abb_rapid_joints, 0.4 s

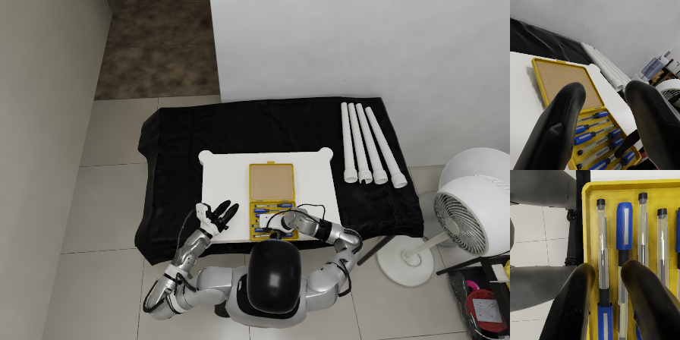R joints -64 -43 62 -24 33 65 45, 221 -10 84, -5 42 -91, 99 10 -1, 19. L joints 25 52 6 -40 -84 9 -8, 260 132 208, 84 -55 0, -45 -68 57, 29. Camera -119 39 1155, 48 3 -88, 10 -100 2
T_ROB_R: MoveAbsJ [-63.8,-43.0,62.2,-24.3,33.1,65.4,45.5], vmax, fine, tool0;
T_ROB_R: g_MoveTo 18.6;
T_ROB_L: MoveAbsJ [25.0,52.1,5.8,-39.9,-84.2,8.5,-8.0], vmax, fine, tool0;
T_ROB_L: g_MoveTo 29.3;

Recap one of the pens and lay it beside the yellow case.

T_ROB_R: MoveAbsJ [-62.6,-42.9,63.5,-24.1,32.2,63.8,44.8], vmax, fine, tool0;
T_ROB_R: g_MoveTo 12.5;
T_ROB_L: MoveAbsJ [24.7,52.0,5.7,-39.9,-84.2,8.5,-8.1], vmax, fine, tool0;
T_ROB_L: g_MoveTo 29.5;
